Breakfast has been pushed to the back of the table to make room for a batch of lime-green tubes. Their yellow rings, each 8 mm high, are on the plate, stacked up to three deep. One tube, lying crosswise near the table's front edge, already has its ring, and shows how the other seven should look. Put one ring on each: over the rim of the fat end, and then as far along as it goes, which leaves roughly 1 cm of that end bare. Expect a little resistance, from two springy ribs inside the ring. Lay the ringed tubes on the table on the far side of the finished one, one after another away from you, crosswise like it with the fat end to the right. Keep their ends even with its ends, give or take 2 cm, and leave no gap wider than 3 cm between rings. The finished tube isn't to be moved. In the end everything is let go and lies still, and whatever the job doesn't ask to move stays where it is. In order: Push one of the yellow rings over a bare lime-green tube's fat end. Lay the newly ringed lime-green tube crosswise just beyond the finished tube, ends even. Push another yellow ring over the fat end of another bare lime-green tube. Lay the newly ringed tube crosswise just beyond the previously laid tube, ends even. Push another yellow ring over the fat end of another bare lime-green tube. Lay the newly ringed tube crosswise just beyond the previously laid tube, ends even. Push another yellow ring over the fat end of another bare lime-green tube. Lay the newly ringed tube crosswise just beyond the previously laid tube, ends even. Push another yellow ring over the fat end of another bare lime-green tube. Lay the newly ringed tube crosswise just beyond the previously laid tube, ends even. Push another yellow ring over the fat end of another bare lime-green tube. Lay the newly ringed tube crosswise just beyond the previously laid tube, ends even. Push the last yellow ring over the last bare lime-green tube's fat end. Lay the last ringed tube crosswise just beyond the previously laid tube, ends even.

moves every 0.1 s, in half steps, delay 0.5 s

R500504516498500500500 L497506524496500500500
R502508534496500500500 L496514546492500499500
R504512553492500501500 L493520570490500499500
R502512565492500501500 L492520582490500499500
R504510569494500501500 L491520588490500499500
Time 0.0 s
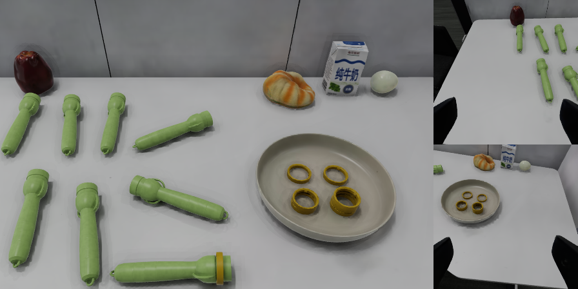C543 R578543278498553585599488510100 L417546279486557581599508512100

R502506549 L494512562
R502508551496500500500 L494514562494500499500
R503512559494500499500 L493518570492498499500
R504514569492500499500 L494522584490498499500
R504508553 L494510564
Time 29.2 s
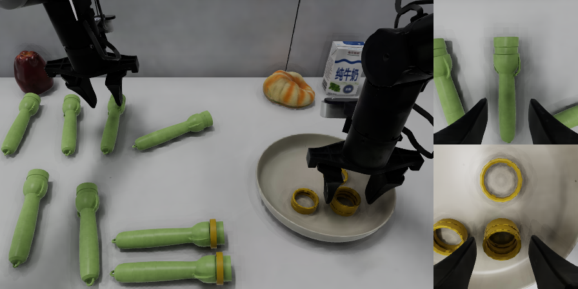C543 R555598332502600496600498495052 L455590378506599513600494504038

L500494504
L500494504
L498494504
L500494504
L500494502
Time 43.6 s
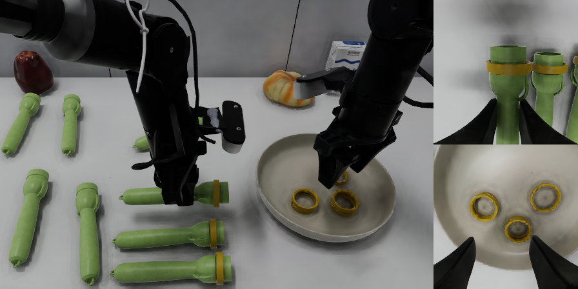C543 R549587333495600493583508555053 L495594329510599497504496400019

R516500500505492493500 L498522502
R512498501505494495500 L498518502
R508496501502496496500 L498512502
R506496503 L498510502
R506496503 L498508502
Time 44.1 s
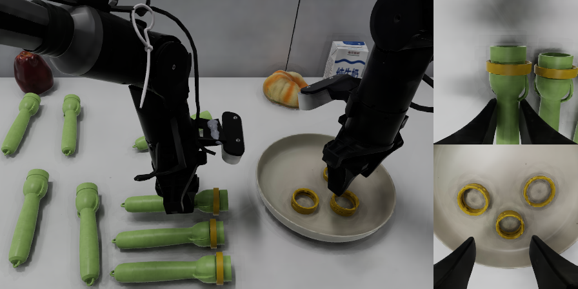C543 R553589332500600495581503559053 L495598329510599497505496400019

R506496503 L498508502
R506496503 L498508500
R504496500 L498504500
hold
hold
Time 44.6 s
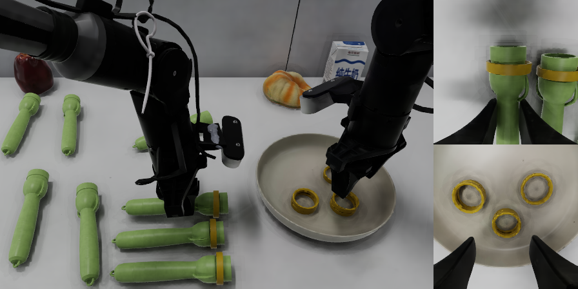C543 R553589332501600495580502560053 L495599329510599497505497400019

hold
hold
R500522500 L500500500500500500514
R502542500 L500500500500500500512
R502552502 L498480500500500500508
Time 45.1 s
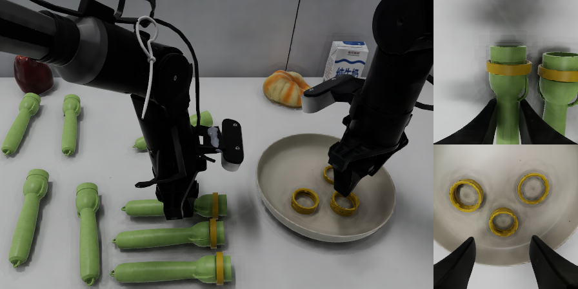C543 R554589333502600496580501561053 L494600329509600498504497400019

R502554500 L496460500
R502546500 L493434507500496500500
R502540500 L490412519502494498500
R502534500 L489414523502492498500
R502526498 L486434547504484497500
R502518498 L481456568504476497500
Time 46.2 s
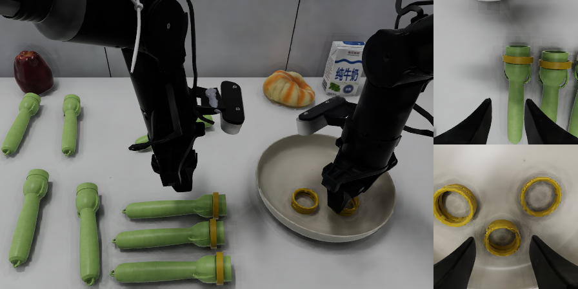C543 R554598333502600497579500561053 L494586335512599501508501400030

R500504498 L482488584504470497500
L482488580504470497500
L483496574505472495506
L484504565505476495506
L485508555505478495500
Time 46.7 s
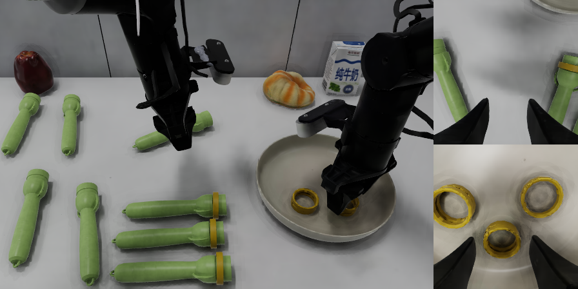C543 R554599333502600497579501561053 L492584353514599507527504404035

L486506545504482497500
L488502535502486496500
L489504523500490498500
L491508511498494500500
L491512505
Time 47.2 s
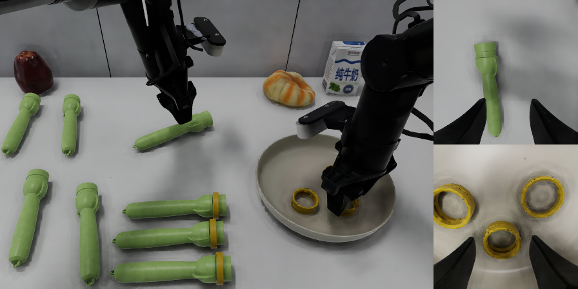C543 R554600333502600496579501561053 L490585367515598514543506410040

L494512503
L494512503
L494514503498496500500
L493514505
L493508505
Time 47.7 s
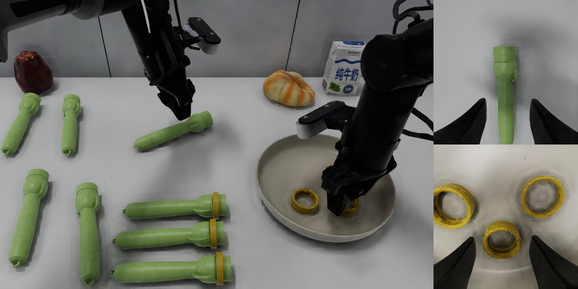C543 R554600333502600496579501561053 L489588371515598515547507412040

L493502505
L495498505
L495498505
L493498505
L496498503
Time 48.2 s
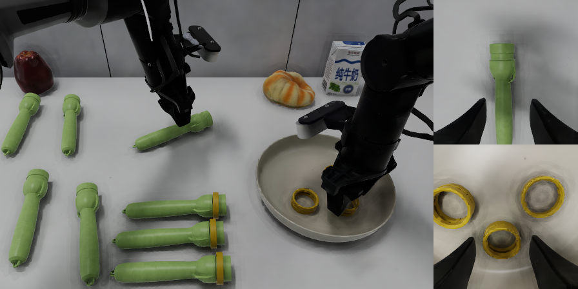C543 R554600333502600496579501561053 L488591371514598514547506412040

L496498503
L498498502
hold
hold
hold
R500500500500500500471 L501524508498500502500
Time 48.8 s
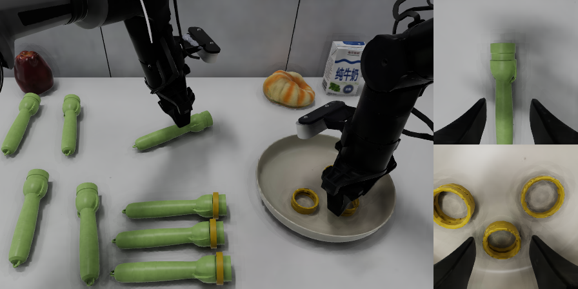C543 R554600333502600496579501561053 L488591371514598514548506412040

R500500500500500500471 L502552514496498501500
R500500500500500500485 L501562512
R500500500500500500488 L497562506
R500500500500500500488 L497544506
R500500500500500500488 L500530504
L500522500
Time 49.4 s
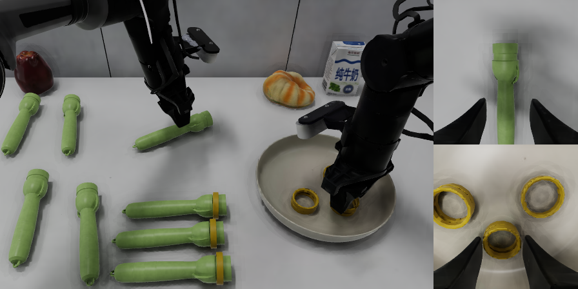C543 R554600333502600496579501561037 L488594373514598514548506413040

L500516500
L502510498500502500466
L502508498500502502466
L500506498498502502481
L500504498498502500487
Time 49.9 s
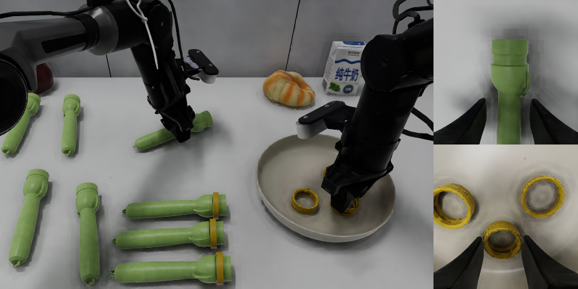C543 R554600333502600496579501561037 L488603373513598513549505413040

L500506498498502500488
L500506498498502502488
R500478500 L500488498
R500454500 L498470498
R491414505500502504490 L499438496500502498490
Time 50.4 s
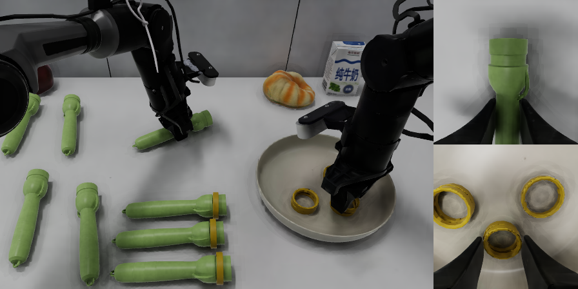C543 R554600333502600496579501561037 L488603374513598514549505413020

R485382510499506510490 L499408496505502495490
R464396514495512524490 L501406488506510487490
R446424513490516535490 L505414478505516476490
R436448514487520541490 L506442468504522470490
R434458516487520543490 L506462468506522467490
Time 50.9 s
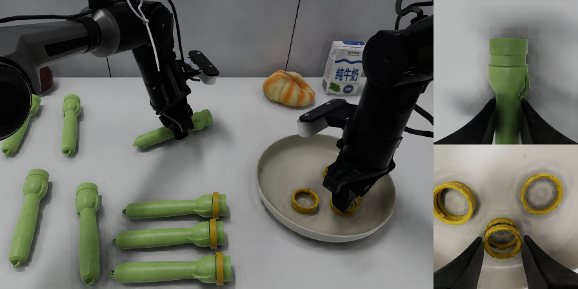C543 R555595333502600496580501561037 L488601373513598512549504413020

R431466518484520544490 L508468471508522467490
R431468518484520544490 L509466473508522465490
R431466520484520544490 L511462473508524465490
R431462520486520545490 L512462471510524465490
R431462522486520545490 L510462471510522465490
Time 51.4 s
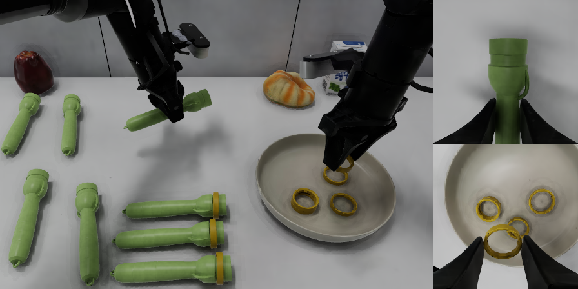C543 R546580336482598492584519550037 L487588368527596511540499408020

R431460522486520545490 L510464471510522465490
R431460522486520545490 L510464471508522465490
R431458522486520545490 L508464471508522465490
R433458522486520545490 L508464467508522465490
R433456524486520547490 L509462463506524465490
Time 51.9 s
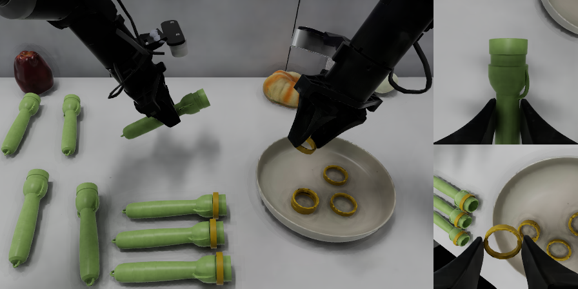C543 R533576340454588488581547534037 L488585361549587507524494403020

R432456526488522547490 L509462461506524465490
R438458527491520543490 L509464463506522467490
R455466523494516532490 L507468473505516476490
R462474517495512526490 L507472479502512482490
R466478516495512524490 L506474483502508486490
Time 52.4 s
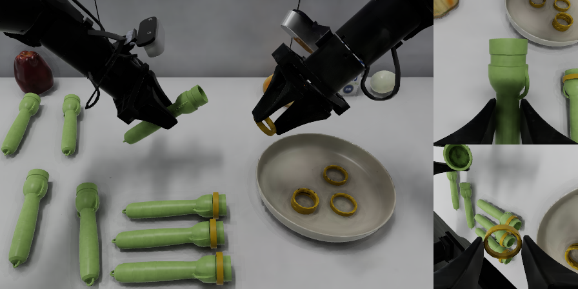C543 R520571343430570488568571516037 L488581356568573503509495401020

R466478514495510524490 L506478485502508486490
R469480510498508520490 L506480487501506488490
R473484509498506516490 L505480489499506490490
R477484507500506514490 L505484489499504492490
R477484507500506514490 L505484491499502494490
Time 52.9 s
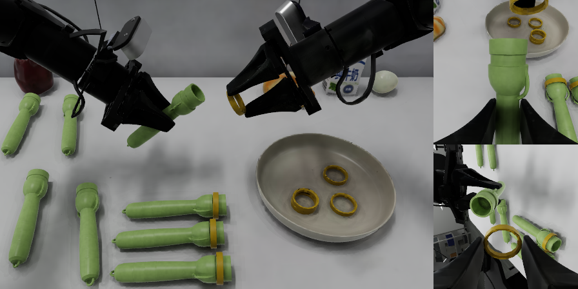C543 R511565348415552494552585502037 L488578352578563497498497400020

R477484507500506516490 L505486493
R477484509498506516490 L503486492
R481488506499504512490 L503486492
R487490504501502508490 L503488494
R492490503 L502490496
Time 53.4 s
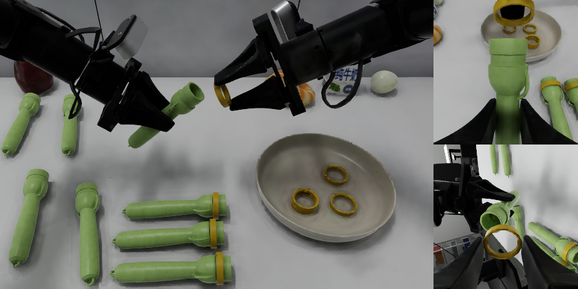C543 R507564349411545497545589498037 L489577351580560495495498400020

R494492503 L502494498
R494492503
R494492501
R494494501
R496494501
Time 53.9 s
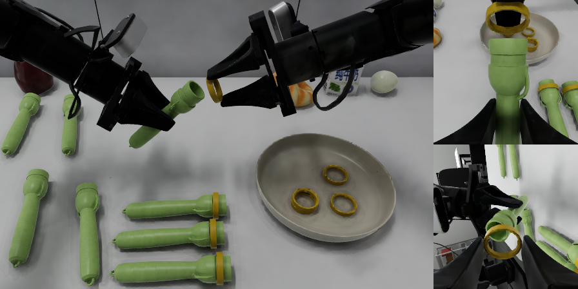C543 R505563350409540498540591495037 L489575350581559495495498400020

hold
hold
hold
R490502499500498498490
R482506500500496496490
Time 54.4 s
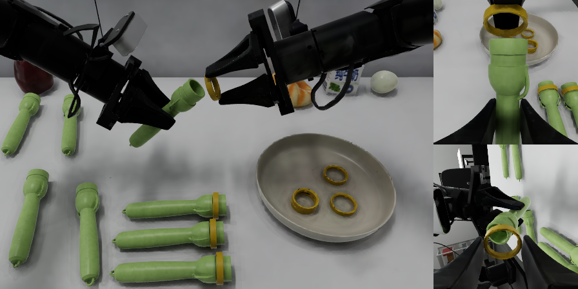C543 R504562350408539499539592496037 L489575350581559495495498400020

R478510499
R482510502
R486508502
R486504502
R484500502
R484498502
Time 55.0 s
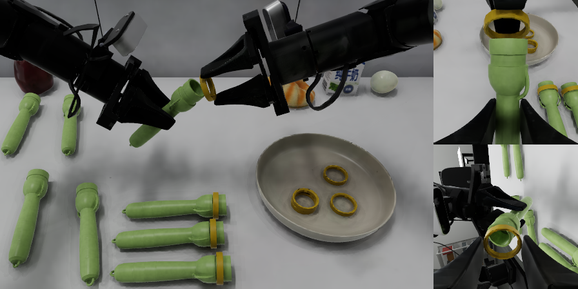C543 R501563350408539497539592497037 L489575350581559495495498400020

R484498500498500486490
R486500498497500471490
R490504499497502459490
R492506499499502456490 L504498497
R490508497500500454490 L506498497
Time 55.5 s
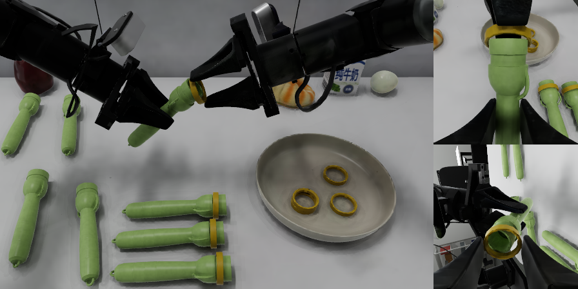C543 R499563350408540498540592497037 L488575350581559495496498400020

R490510497500500454490 L504500499
R490512497500502468490 L504498499
R490514497500502484490
R494508499
R496502501
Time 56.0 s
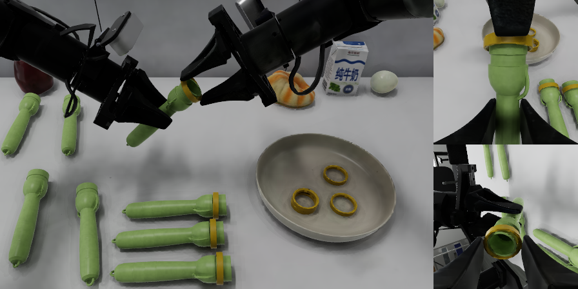C543 R497564350422563496563578497037 L488575350581559496496498400020

R496502500
R494502499
R496502500
R494502499
R496502498
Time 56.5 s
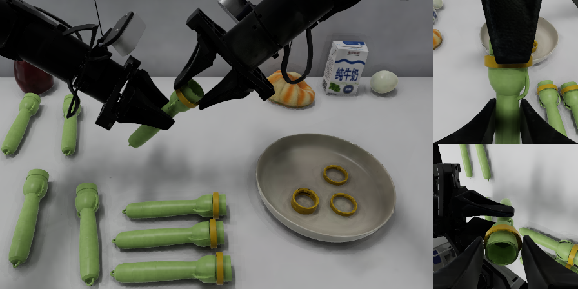C543 R496565350428570496570572496037 L489575350581559495495498400020

R496502498
R496502498
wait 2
R498502498498500500521
R498502498498500500521
R500502498498500500513
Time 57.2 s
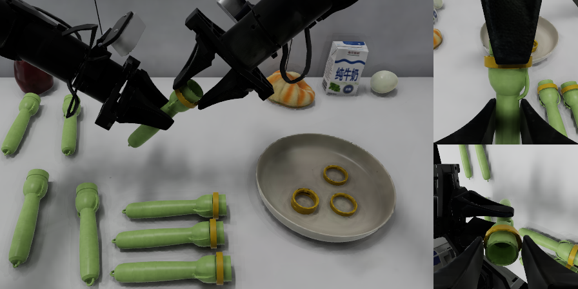C543 R496565350429570496570571496037 L488575350581559495495498400020

R507498505
R511494509 L498504500
R509494507 L498504500
R524478505 L488510497499498506490
R538464505 L480516496499498512490
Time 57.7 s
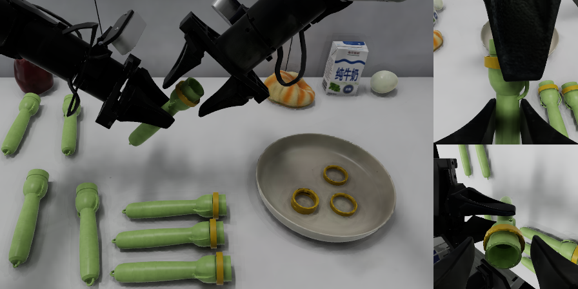C543 R494566348429570495571571497056 L489575350581559495495498400020

R561458495503498492500 L487522490499498524490
R578460486504496484500 L493528489500496536490
R567474482502496484500 L499526490500494534490
R563510476501496474500 L503526488502494536490
R562542469500494466500 L503526488503494539490
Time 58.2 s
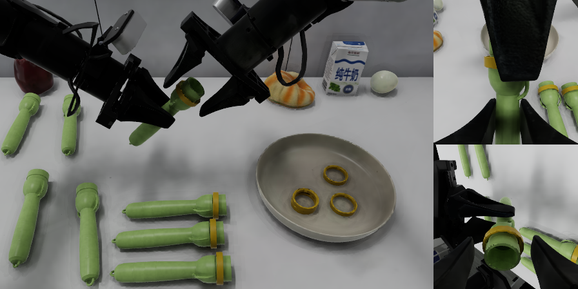C543 R497564350429570496571571495056 L488575350580560495495498400020

R550542474500494470500 L499522492502494532490
R552544474500494468500 L501522494502494534490
R556548471502494464500 L500522496503494539490
R546538473502494470500 L500516500506494533490
R548542474502494468500 L502514500506494535490
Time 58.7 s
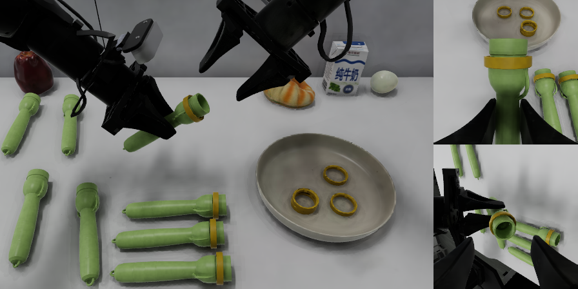C543 R509562348439579497579561498056 L490579347566575495496496400020

R552546472504494464500 L504516500507492537490
R545538477504496470500 L502512502506492531490
R549542480506494468495 L502518500506494533490
R553546478506494467495 L502524498504494537490
R545536481506496470500 L502522500504494533490
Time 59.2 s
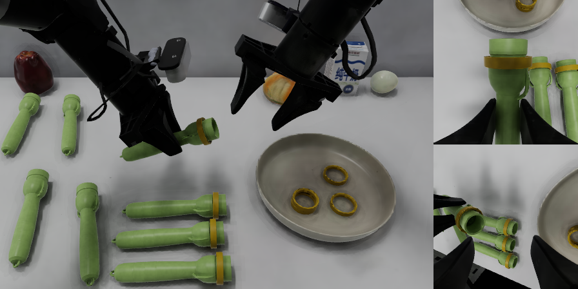C543 R520571342457590494590543501056 L491583343547588494498494400020

R542534483505496472500 L498542498501496524490
R538530487505496474500 L496556501502498518490
R536528488505496476500 L496562503502498514490
R530524488504496480500 L497558506504498513490
R521516491504496486500 L497544506505498509490
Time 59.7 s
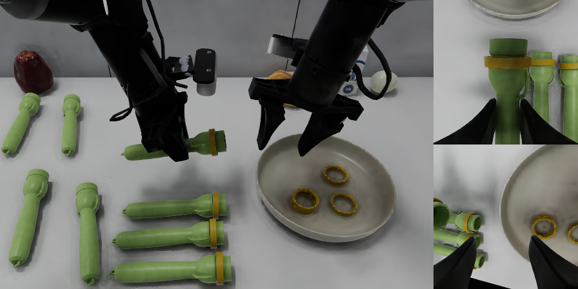C543 R530580337479598493597522506052 L494585341526596497502497400020

R517512492503498488500 L495538507505500507490
R515508496503498490500 L495534507
R513508496503498490500 L495532507
R513508496503498490500 L495532507
R511508493503498492500 L495530505
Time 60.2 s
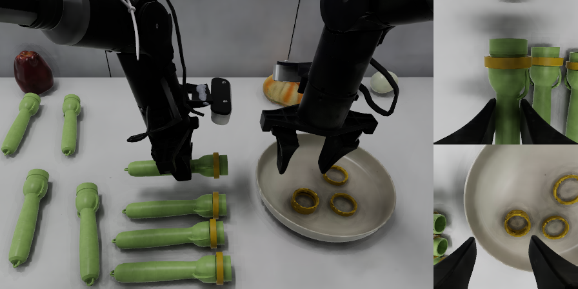C543 R536586334493600494599507508052 L494594340517598496503496400020

R511510493503498492500 L495530505
R511510493503498492500 L495530505
R508506497503498494500 L495524505
R504502499 L497518506
L497512506
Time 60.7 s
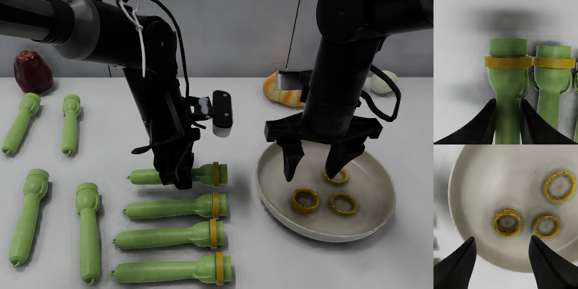C543 R539588334499600494600502509052 L494598340516599497504496400020

L497510506
L497510506
L497510506
L496510503
L496508501
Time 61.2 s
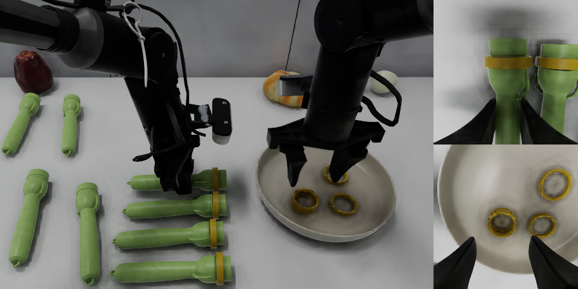C543 R540589333501600495600499509052 L493601340516599497504496400020

L498504502
hold
hold
hold
hold
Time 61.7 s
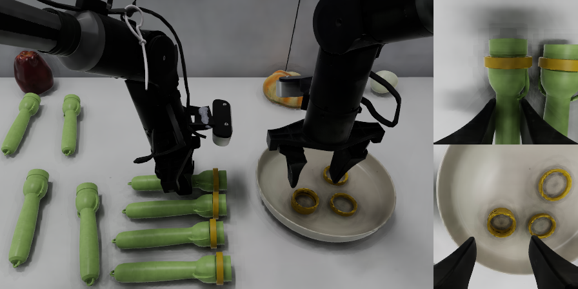C543 R540589333502600495599498510052 L493602340516599498504497400020

hold
R498522498 L500500500500500498514
R496542498 L500500500500500498511
R496550500 L496476501500500500507
R498552500 L490454499
R500546498 L480428498498494500500
R500540498 L472410499500488500500
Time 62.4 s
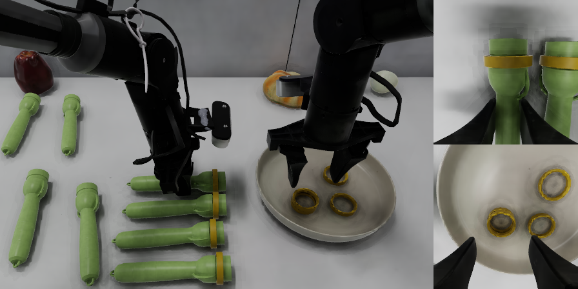C543 R540589333502600496599499510052 L493602340515599498504498400023

R500534498 L470414500500484500500
R502524498 L458440497498472502500
R502516498 L451464492496462501500
R502512498 L443482487494454503500
R502510498 L441490487494450503500
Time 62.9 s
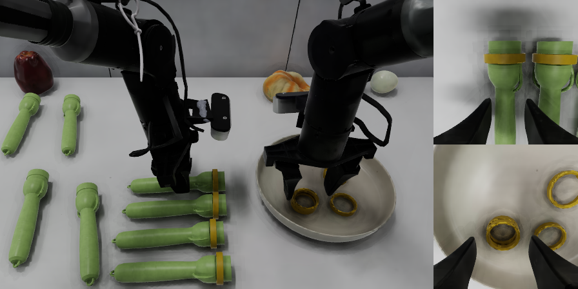C543 R539597333501600497599499510052 L492593340516599499505498400030

R502510496 L441490489496448503500
R502510496 L443490491500448502500
R502508498 L445488491500450502500
R502506498 L445490491500450502500
L444490493498450502505
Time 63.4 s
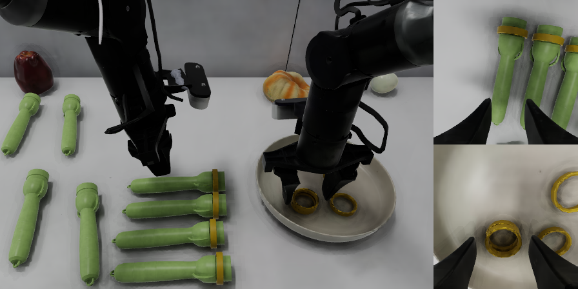C543 R539598333501600497599499510052 L483587338514599499527495404030

L444490493498448502505
L445490491498448502500
L445490491500448502500
L445490491500450502500
L445490491500450502500
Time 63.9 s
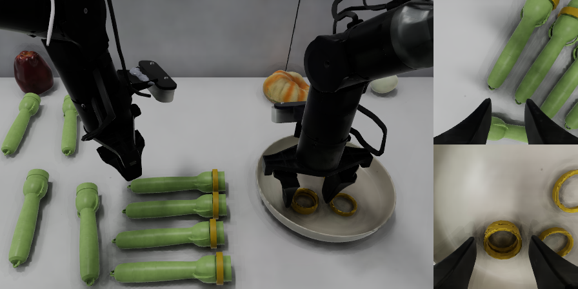C543 R540600333502600496599498510052 L472586335511599501558495419032

L445490491500450502500
L445490491498450504500
L445490489498450504500
L443492489498450504500
L441492485498448504505
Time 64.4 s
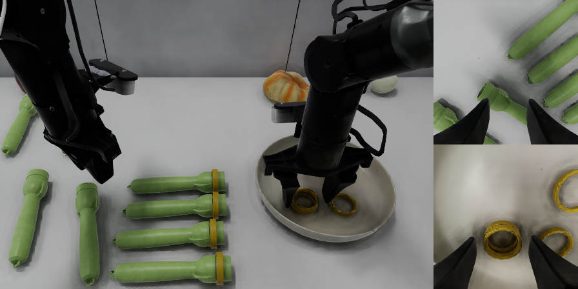C543 R540600333502600496599498510052 L461585332508600502582495443034

L442492483498448504505
L444492483496450503500
L444492483496450503500
L446502483496452501500
L450510482496456503500
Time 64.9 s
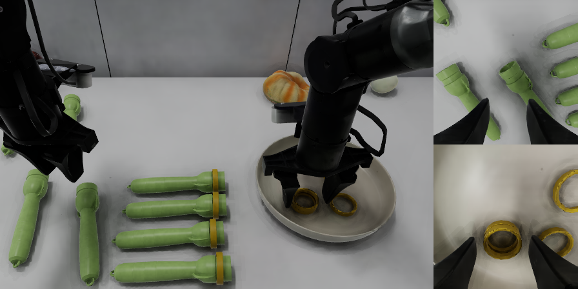C543 R540600332502600496599498510052 L451584330504600503596497473037

L460512485498466502500
L475514491500480502500
L486516498502490500500
L492516501502494500500
L494518501
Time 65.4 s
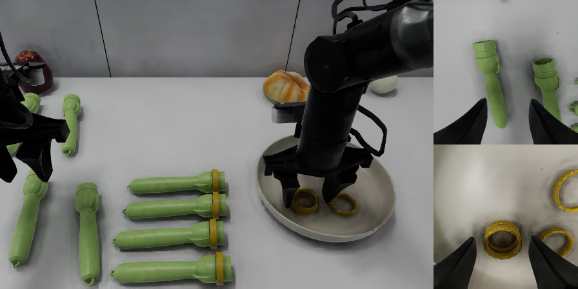C543 R540600332502600496599498510052 L441584328501600501600499506039

L494520501
L494522499
L492522499
L492516499
L492510499
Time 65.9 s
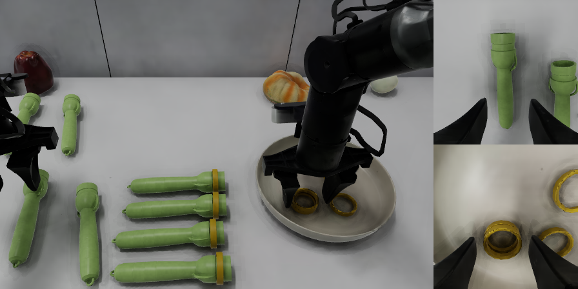C543 R540600332502600496599498510052 L438587327501600501599499514039

L494506497
L494504497
L494504497
L496502500
hold
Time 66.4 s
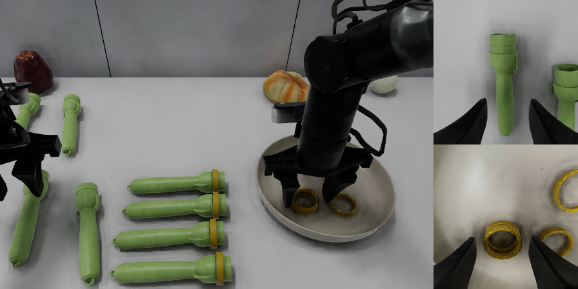C543 R540600332502600496599498510052 L438590327501600501599499514039

hold
hold
R500500500500500500472 L498526504
R500500500500500500472 L497550510500498500500
R500500500500500500486 L497560508
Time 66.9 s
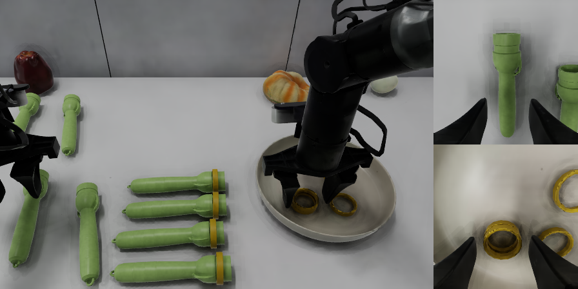C543 R540600332502600496599498510052 L437590326500600501599500515039

R498500500500500500487 L500556504
R500500500500500500487 L500540502
R500500502500500500487 L500528502
L500516504
L500510502
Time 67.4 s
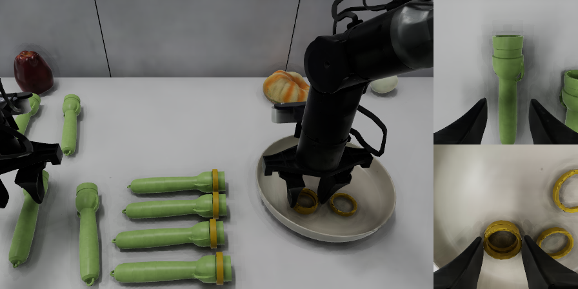C543 R540600332502600496599498510038 L437597327500600500599500516039

L500504502500500500468
L500502500500500500468
L500500500500500500482
L502500500500500500487
L500500500500500500487
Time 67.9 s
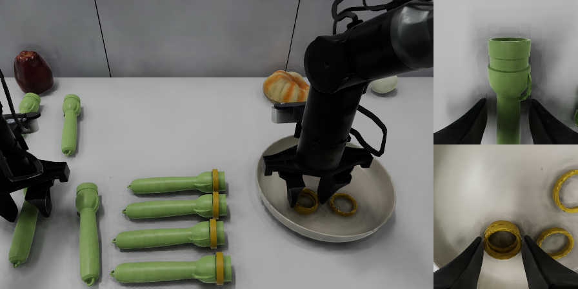C543 R540600332502600496599498510038 L437603327500600501599500516039

L500500500500500500488
R500488500 L500476500
R500476500 L500454500
R500456500 L507418505502506498490
R500438500 L515392510507514495490
R496418500501500504490 L530412516511526491490
